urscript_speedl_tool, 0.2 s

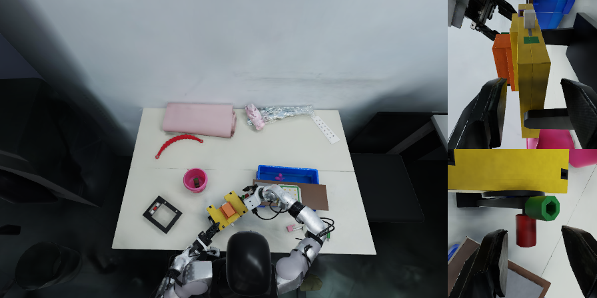R 94 1020 305, -56 81 19, -49 -51 71, 47. L -38 1046 174, 70 1 71, -1 100 0, 47. Camera 1146, -1 88 47, 100 1 0

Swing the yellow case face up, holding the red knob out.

speedl(in_tool([-0.002, 0.000, 0.006, 0.00, 0.00, 0.00]), a=5) # right
rq_move(104) # right
speedl(in_tool([0.000, -0.001, 0.007, 0.00, 0.00, 0.00]), a=5) # left
rq_move(106) # left
